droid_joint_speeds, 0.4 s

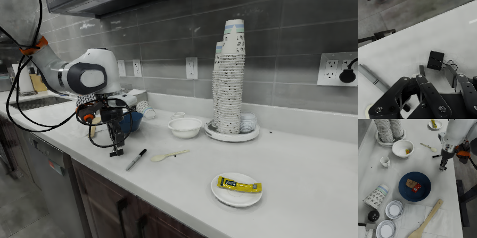R joints -13 9 12 -141 -6 150 26, 483 -6 16, 0 0 -100, 35 94 0, 41. Camera 136 -576 337, 74 59 -32, 61 -79 -5

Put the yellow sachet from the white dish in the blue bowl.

[-0.04, -0.15, -0.01, 0.02, 0.09, -0.16, -0.11, 0.54]
